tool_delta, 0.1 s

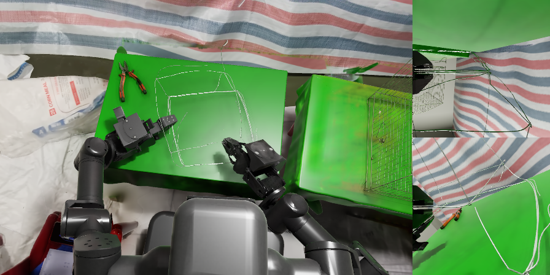R 65 1114 348, -59 31 74, -29 78 -56, 3. L -126 1146 440, 88 1 48, 0 -100 2, 6. Camera 1246, -1 95 31, 100 1 0

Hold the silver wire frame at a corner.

R499500500500500500497 L500500499500500500494
